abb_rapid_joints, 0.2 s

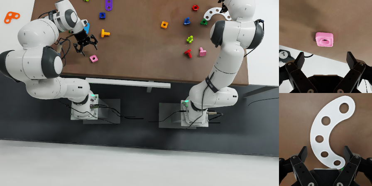R joints -2 35 -13 -85 9 117 68, 689 -548 56, -1 0 -100, -99 -10 1, 81. L joints -2 -12 0 -147 -17 103 -24, 285 345 62, -49 -31 -82, 55 -84 -1, 88. Camera -204 -13 1178, 20 1 -98, 6 -100 0
T_ROB_R: MoveAbsJ [-2.1,34.7,-13.4,-85.0,8.7,117.1,67.9], vmax, fine, tool0;
T_ROB_R: g_MoveTo 81.5;
T_ROB_L: MoveAbsJ [-2.0,-12.2,-0.1,-147.2,-17.3,103.0,-23.8], vmax, fine, tool0;
T_ROB_L: g_MoveTo 87.6;

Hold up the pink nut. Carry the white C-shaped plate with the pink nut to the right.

T_ROB_R: MoveAbsJ [-2.6,39.5,-13.2,-82.5,10.3,119.8,69.4], vmax, fine, tool0;
T_ROB_R: g_MoveTo 81.6;
T_ROB_L: MoveAbsJ [-2.5,-11.8,-0.6,-153.2,-20.1,110.6,-23.2], vmax, fine, tool0;
